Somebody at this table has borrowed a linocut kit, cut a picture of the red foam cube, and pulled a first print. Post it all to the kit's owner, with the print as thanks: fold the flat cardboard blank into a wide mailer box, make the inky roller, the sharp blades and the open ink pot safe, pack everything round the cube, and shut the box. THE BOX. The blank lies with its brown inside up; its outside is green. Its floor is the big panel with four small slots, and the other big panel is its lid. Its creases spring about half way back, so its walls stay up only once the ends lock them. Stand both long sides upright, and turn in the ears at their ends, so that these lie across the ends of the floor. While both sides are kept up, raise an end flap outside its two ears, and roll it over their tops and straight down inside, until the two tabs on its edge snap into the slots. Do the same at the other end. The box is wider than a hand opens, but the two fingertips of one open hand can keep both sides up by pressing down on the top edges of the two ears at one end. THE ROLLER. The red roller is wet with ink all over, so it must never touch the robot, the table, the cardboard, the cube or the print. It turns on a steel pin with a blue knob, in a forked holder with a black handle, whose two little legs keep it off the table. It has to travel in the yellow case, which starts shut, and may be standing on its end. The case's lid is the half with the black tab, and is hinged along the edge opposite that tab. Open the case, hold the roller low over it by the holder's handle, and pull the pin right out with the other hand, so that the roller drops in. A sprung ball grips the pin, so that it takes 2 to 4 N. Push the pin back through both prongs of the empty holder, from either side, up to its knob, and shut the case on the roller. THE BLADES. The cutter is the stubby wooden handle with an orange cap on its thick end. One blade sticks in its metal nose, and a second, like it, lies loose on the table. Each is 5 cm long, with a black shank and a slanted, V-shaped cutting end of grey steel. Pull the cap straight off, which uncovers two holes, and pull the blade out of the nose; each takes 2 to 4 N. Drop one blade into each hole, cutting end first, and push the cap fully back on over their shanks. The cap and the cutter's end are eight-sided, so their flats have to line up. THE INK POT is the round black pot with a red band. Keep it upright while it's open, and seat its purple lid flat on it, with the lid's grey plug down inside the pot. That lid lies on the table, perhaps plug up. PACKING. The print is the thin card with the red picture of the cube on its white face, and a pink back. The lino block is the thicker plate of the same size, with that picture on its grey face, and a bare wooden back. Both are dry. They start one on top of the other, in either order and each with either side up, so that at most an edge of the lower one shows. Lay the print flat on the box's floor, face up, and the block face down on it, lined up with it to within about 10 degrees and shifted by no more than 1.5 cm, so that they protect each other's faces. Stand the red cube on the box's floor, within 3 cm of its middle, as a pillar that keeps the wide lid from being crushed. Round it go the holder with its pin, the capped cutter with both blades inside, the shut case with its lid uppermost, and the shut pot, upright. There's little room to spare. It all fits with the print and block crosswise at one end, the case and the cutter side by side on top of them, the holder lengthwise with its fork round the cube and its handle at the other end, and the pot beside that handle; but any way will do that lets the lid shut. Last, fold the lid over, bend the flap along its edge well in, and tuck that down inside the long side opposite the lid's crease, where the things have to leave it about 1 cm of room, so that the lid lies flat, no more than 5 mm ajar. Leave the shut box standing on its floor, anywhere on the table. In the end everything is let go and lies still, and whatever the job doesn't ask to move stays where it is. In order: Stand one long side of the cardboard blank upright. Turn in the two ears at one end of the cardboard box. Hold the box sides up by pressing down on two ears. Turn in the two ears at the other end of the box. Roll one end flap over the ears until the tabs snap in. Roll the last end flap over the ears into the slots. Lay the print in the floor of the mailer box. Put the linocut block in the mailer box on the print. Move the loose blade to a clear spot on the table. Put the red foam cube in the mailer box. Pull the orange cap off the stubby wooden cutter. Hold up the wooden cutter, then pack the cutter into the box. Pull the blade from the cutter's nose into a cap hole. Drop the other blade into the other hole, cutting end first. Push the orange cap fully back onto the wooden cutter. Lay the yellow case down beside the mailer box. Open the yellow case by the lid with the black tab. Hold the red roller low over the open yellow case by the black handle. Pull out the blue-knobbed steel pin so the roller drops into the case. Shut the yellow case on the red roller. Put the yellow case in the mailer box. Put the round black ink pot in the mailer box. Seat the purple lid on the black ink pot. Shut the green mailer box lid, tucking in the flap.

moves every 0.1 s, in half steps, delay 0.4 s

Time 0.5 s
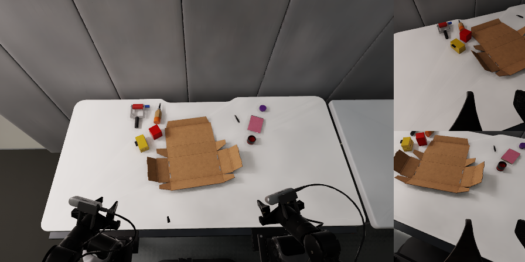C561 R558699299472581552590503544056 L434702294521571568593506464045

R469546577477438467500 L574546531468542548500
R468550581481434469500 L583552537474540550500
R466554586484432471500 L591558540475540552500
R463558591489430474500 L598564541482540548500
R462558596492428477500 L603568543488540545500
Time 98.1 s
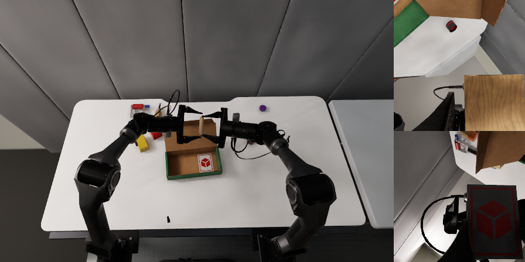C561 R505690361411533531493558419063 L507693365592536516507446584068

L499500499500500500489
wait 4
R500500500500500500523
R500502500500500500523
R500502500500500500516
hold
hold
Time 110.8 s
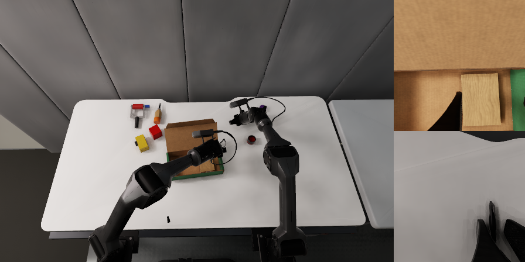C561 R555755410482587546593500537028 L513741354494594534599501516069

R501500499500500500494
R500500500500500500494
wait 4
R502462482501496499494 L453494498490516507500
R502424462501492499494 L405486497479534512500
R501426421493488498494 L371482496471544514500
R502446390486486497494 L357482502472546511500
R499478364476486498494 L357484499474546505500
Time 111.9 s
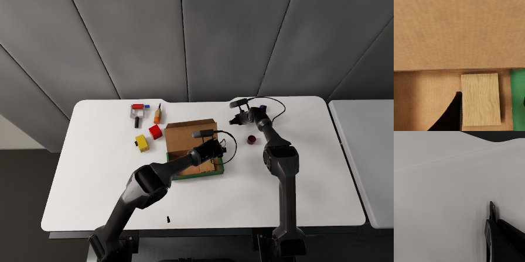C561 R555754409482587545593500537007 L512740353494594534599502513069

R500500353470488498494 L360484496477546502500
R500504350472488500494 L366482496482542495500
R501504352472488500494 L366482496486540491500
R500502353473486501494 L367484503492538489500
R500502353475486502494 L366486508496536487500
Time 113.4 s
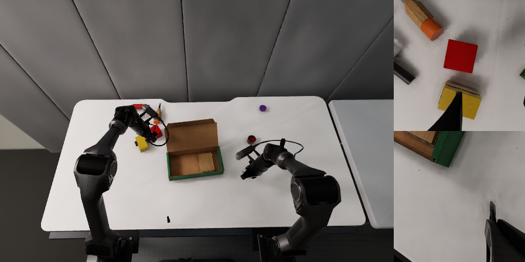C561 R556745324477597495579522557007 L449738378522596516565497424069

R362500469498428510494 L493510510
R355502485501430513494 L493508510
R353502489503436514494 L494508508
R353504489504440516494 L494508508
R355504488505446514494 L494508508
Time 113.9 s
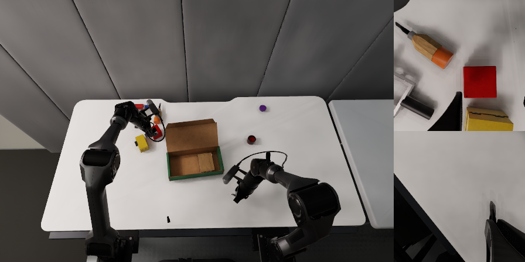C561 R538745309479596481552528581007 L449740383526595518557500418069

R355504488507450516494 L496506504
R356502489505454517494
R356502489507456518494
R356502489505460520494
R357502488507462521494
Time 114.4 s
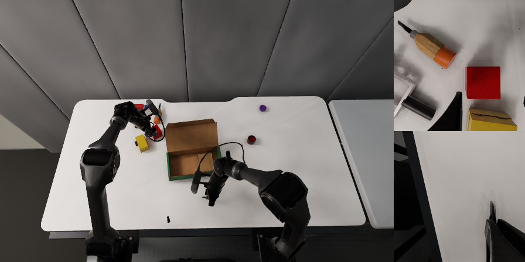C561 R507746309479595477511525596007 L448741384527594519558500419069

R356500489508464523494
R356500489509464524494
R356500489511466526494
R356500489509468527493
R370498489508472526493
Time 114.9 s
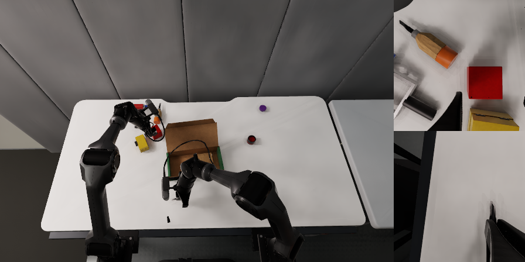C561 R473747309471593477477516596007 L448741384527594520558501419069

R384498490508476526493
R417498492507482518493
R439498492504488513493
R469498494501492507493
R486500494
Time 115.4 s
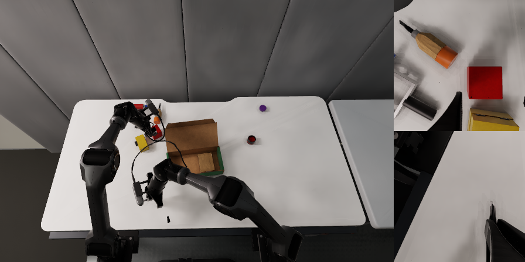C561 R445747309459589478456502590007 L448741384527594520558501419069

R497500494
R497498494
R497498494
R497498494
R499498496
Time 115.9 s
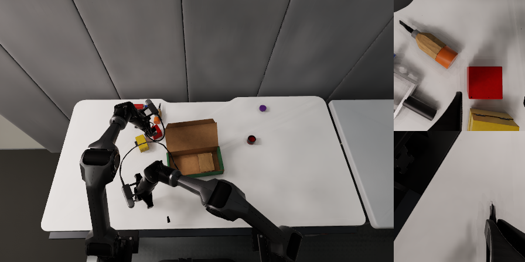C561 R440747308457587478453498588007 L448741384527594520558501419069

hold
hold
R499512499
R497522500497500503493
R497528500
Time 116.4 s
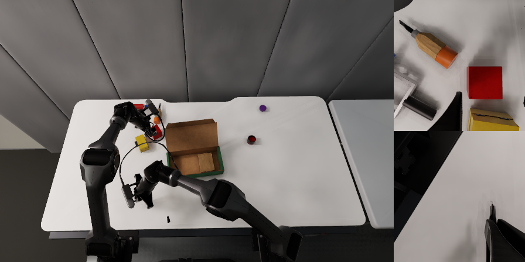C561 R440747308456587478452499588007 L448741384527594520558501419069

R500526503
R501524507501502504493
R501524507
R501524507
R500520508500502503493
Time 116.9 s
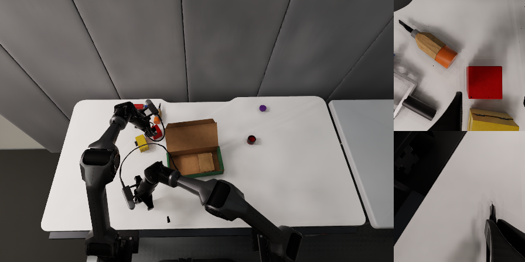C561 R439750306456586475451501587007 L448741384527594520558501419069

R500518508
R501514510
R503508511
R501504513
R503504514
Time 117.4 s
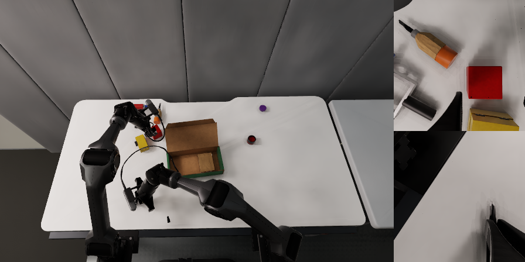C561 R439754305455585474450500586007 L448741384527594520558501419069

R503504514
R503504514
R503504511
R501502507
hold
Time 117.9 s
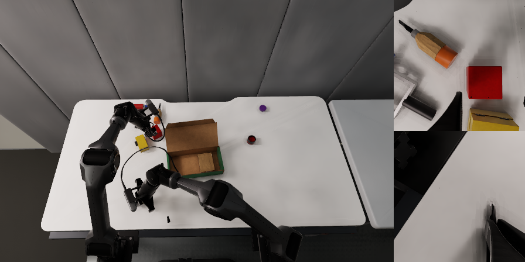C561 R439755305455585474450500586007 L448741384527594520558501419069

hold
hold
R500500500500500500515 L507528507500502500500
R500500500500500500515 L513550513
R500500500500500500511 L514558514500504500500
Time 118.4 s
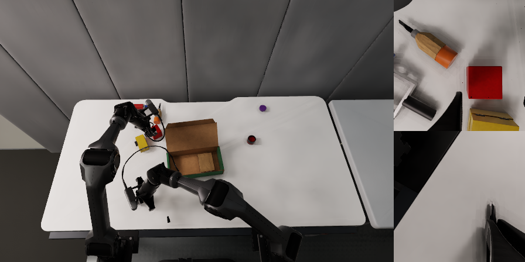C561 R439755307454585475451499587007 L448741384527594520558501419069

L514548514
L517534517
R500488500 L517518514
R501478499 L515510513
R501472499 L513504510
R501474499 L510500510
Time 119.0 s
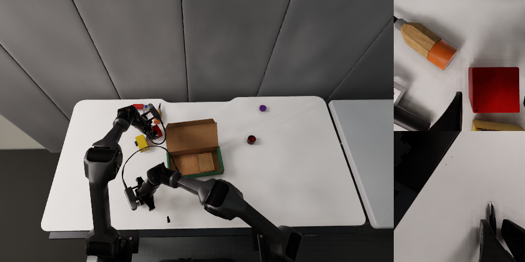C561 R439755307454585475451499587020 L449751385526595518557499418069

R503476500 L508498509
R504478499 L510498507
R504476499 L508498506
R504472499 L510498507
R503472500 L508498506
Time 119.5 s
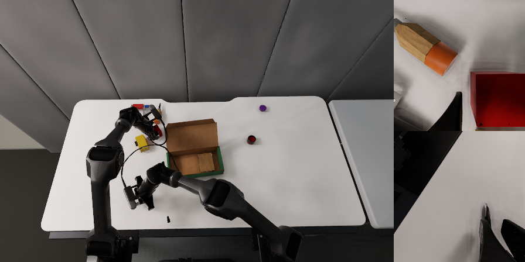C561 R439752307453585476452498587020 L450753386527595518557500418069

R501476499 L504498504
R501482499
R500486500
R500486500
R500486500
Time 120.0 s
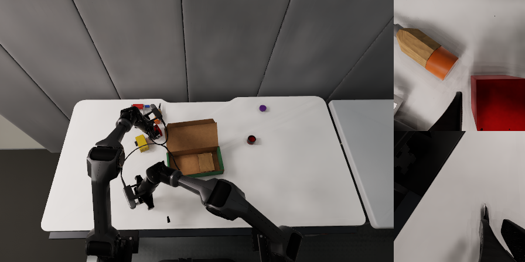C561 R439750307454585475452499587020 L451752386527594519557500418069

R500488500
R500490500
R500492500
R500496500
hold
hold
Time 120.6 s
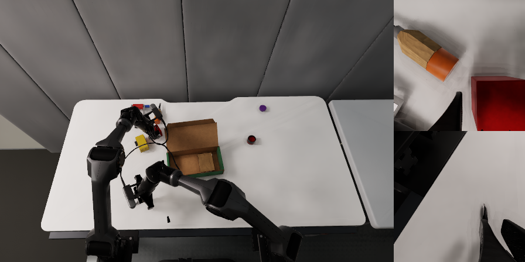C561 R439748307454585475451499587020 L451752387527594519557501418069

L500500500499502501471
L500500500499502501471
L500500497497500500484
L500502494
L499502496
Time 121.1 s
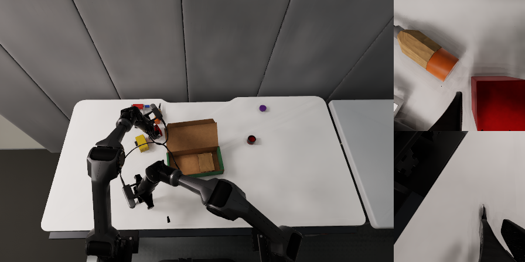C561 R439748307454585475451499587020 L451752387527594519557501418056

L499502496
hold
hold
hold
hold
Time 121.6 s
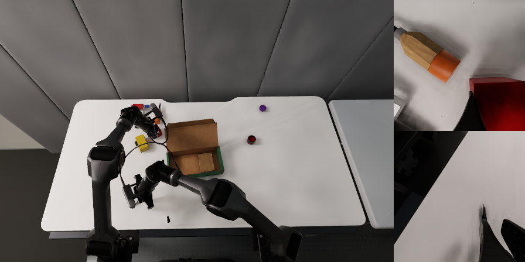C561 R439748307454585475451499587020 L451752387527594519557501418042

hold
R545494515497506491500
R590486527496514484500
R625482540493520479500
R636482546493524479500
R636484546493526482500 L499460490500482500500
R638486542492526483500 L499418479500462503500
R635484542493528484500 L501404443493448504500
